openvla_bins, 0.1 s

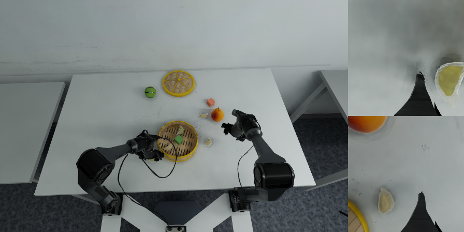R 297 98 978, 2 35 94, 88 43 -18, 54. L -120 223 1011, 1 52 85, 99 11 -8, 53. Camera 996, -2 -52 -86

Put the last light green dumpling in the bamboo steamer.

128 128 128 128 128 128 138 128 128 128 128 128 128 138
